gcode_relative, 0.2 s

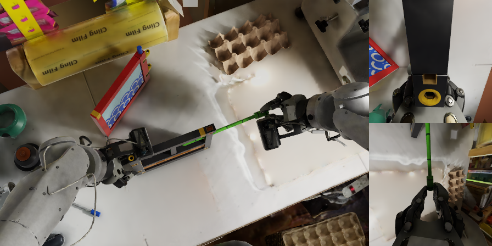R 424 -315 118, 45 41 -79, 88 -4 48, 15. L 434 48 69, -1 -46 -89, -100 3 0, 19. Camera 200 2 1063, 28 -12 -95, -39 -92 0

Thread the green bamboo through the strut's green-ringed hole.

T1 G91 G1 X0.0 Y2.4 Z0.5 A0.0 B0.0 C0.0 S0.0
T2 G91 G1 X-0.1 Y-0.4 Z0.1 A-0.1 B-0.1 C0.0 S4.3
